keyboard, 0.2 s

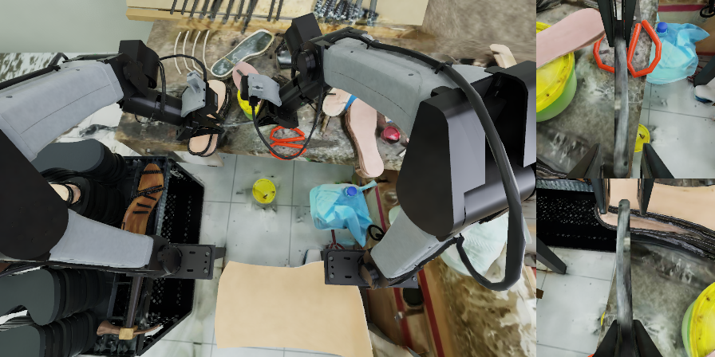R -38 467 279, -69 72 -9, -10 2 99, 8. L -136 465 270, 74 67 6, 8 -1 -100, 26. Camera 586, -4 96 28, 100 4 0

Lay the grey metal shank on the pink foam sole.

R> x6 L> d1 z34
